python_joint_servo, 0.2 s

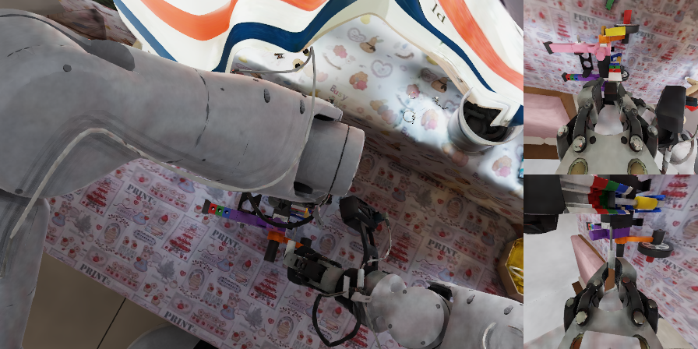R joints 23 -76 -64 -110 76 -20 -6, 289 46 129, 3 78 -62, 13 -62 -77, 10. L joints -42 -85 55 -99 -103 37 -17, 373 81 186, 0 1 -100, 20 -98 -1, 22. Camera 202 52 1030, 20 11 -97, 46 -89 0
right.servo_j([0.402, -1.328, -1.113, -1.924, 1.335, -0.353, -0.103])
right.gripper.move(0.010)
left.servo_j([-0.731, -1.479, 0.963, -1.735, -1.799, 0.648, -0.299])
left.gripper.move(0.022)

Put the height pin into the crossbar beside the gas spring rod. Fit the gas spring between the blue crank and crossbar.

right.servo_j([0.389, -1.336, -1.108, -1.907, 1.340, -0.353, -0.099])
right.gripper.move(0.000)
left.servo_j([-0.739, -1.508, 0.988, -1.727, -1.821, 0.617, -0.304])
left.gripper.move(0.000)
